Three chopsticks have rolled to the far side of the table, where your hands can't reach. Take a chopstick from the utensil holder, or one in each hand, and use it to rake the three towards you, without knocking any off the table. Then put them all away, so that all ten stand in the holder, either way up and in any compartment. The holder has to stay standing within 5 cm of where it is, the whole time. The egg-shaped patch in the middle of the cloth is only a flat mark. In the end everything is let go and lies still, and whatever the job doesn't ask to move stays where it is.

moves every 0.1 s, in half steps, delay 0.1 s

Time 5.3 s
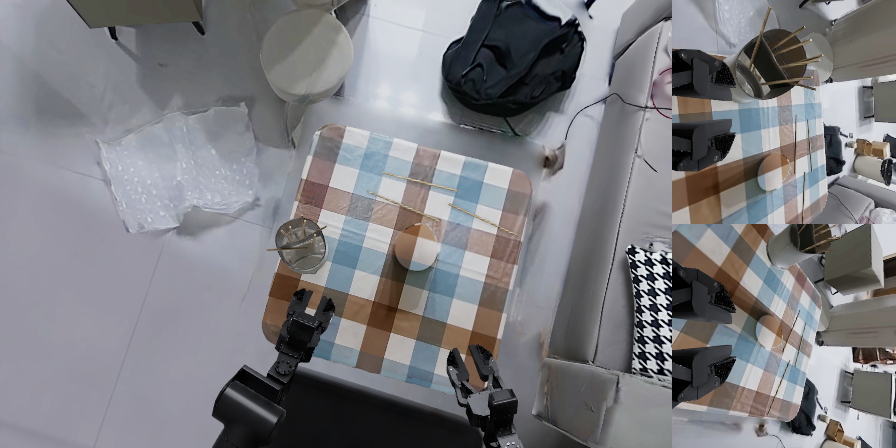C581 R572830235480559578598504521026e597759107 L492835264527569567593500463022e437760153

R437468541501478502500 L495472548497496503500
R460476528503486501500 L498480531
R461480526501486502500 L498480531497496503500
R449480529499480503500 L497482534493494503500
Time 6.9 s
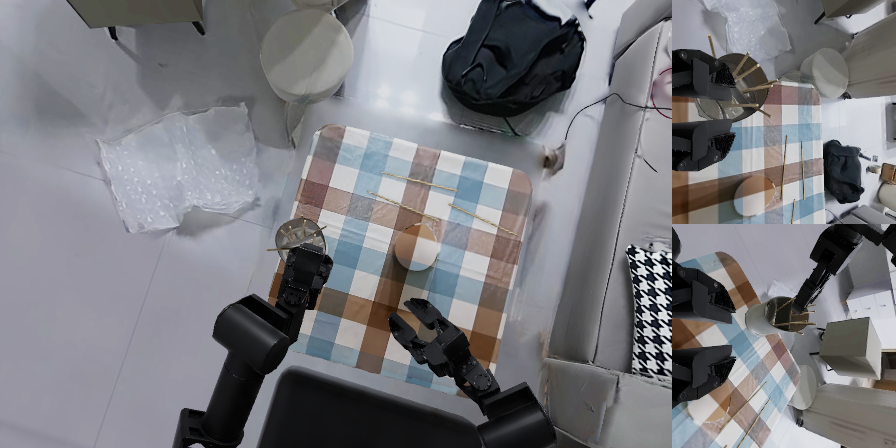C581 R535813257445559559577509564026e603773144 L490822288515581557596503471022e447772184

R481494511500494500500 L499494513498498501500e489496524
R480492509501494502500 L498494512e481492528
R485496506498494501500 L497492512499498503500
R487496506 L500494509
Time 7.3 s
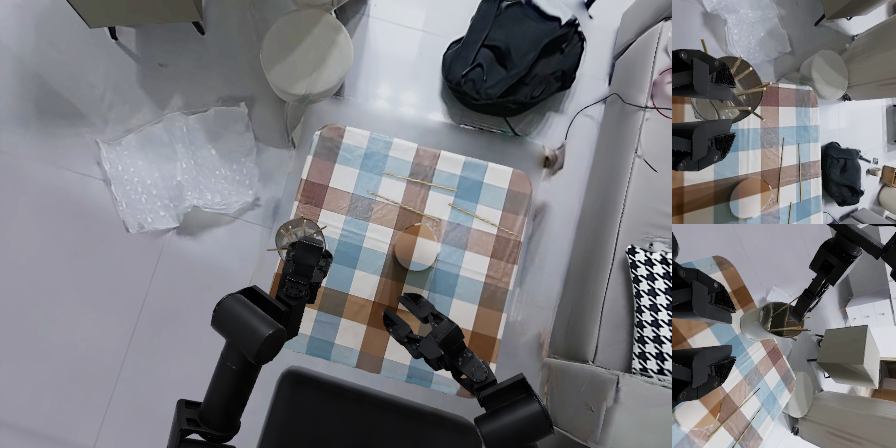C581 R532813259443559557574509566026e603773148 L489821290513582556596504472022e446772188

R488494507500496500500 L502494510e486494519
R487496506500494500500e511498521 L498496510e476490521
R487496506e511496521 L498496510498500501500
R496498506 L501496506
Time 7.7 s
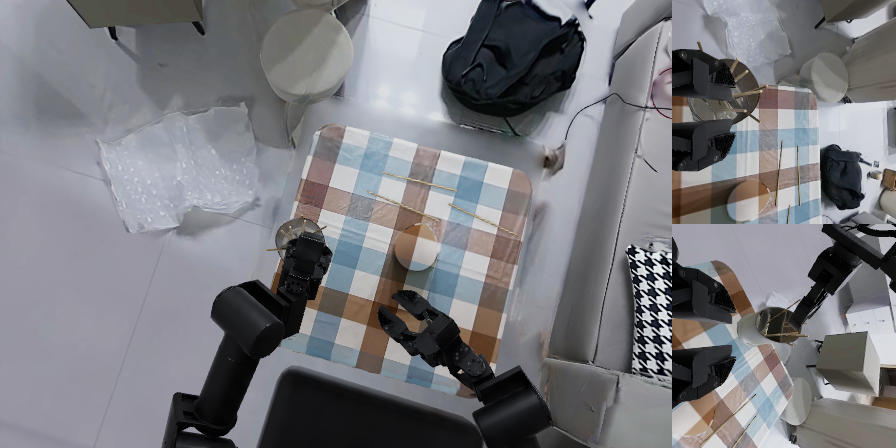C581 R530811260441559555572509568026e603773152 L489821291512582556596504473022e444771191

L500498504
Le487494506
Le487494506
hold
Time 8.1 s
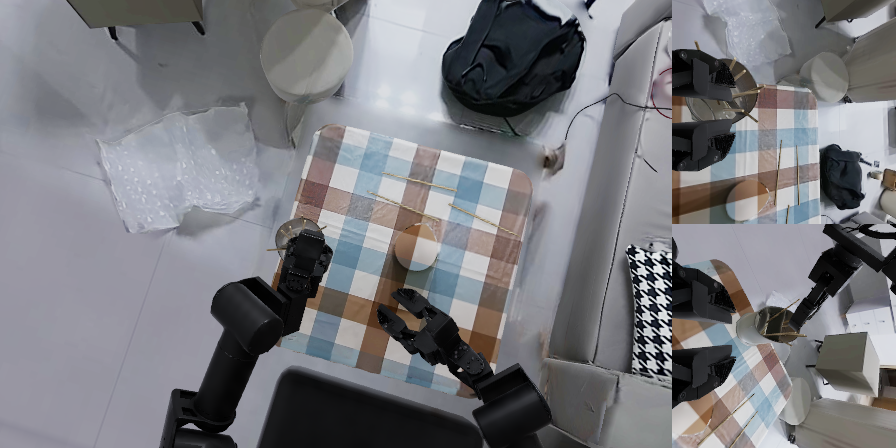C581 R529811261441559555572509569026e604773153 L489820292512582556596504473022e444770192

hold
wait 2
L502514510
L505526517
L504526520
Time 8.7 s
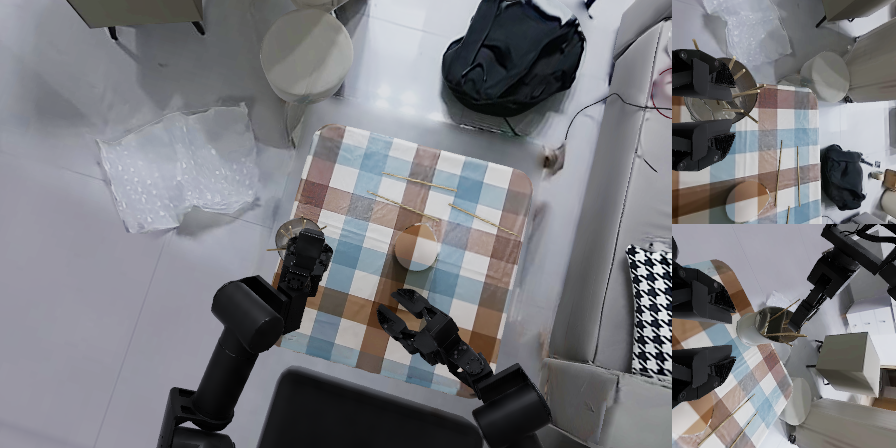C581 R529811261441559555572509569026e604773153 L490822293512582555596504473022e443770193

L504514514503500501500
L501510513e487492510
L502514510e487492510
L501514508
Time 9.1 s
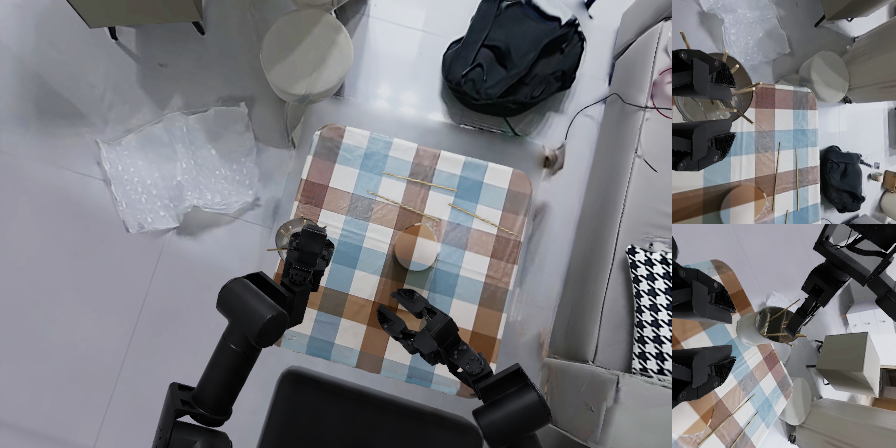C581 R529811261441559555572509569026e604773153 L490826296512582556596504473022e441769195

L504510509
L503508512
L501508513
L502508510
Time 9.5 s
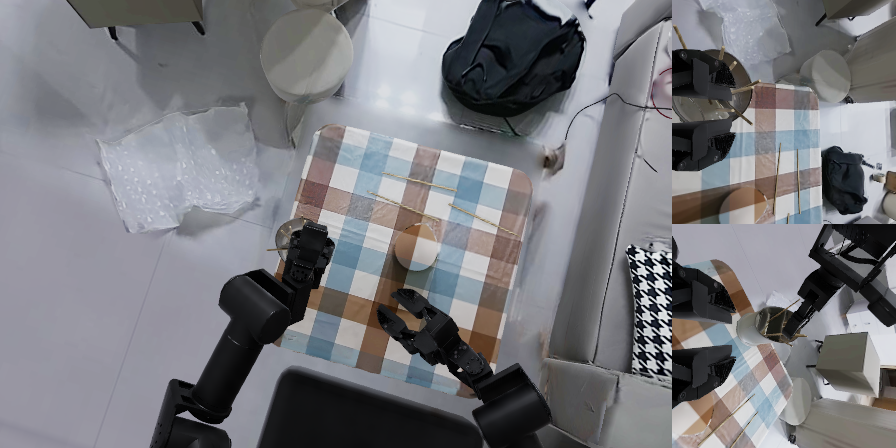C581 R529811261441559555572509569026e604773153 L491829297512582556596504473022e441769196

L501504506
L502500504503500501478
L500496504503500501478
L501498502500500500485
